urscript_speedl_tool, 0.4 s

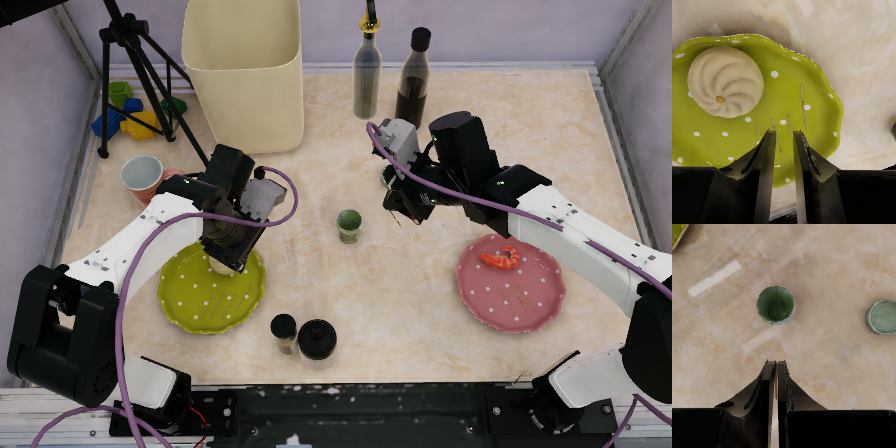R 76 776 464, -69 61 39, 51 3 86, 1. L -180 869 398, 16 97 21, 82 -2 -57, 11. Camera 953, -1 88 48, 100 1 0

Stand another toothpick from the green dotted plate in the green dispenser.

speedl(in_tool([0.002, 0.000, 0.123, 0.40, 0.55, -0.17]), a=5) # right
rq_move(255) # right
speedl(in_tool([-0.040, -0.048, 0.041, 0.01, -0.22, -0.21]), a=5) # left
rq_move(225) # left
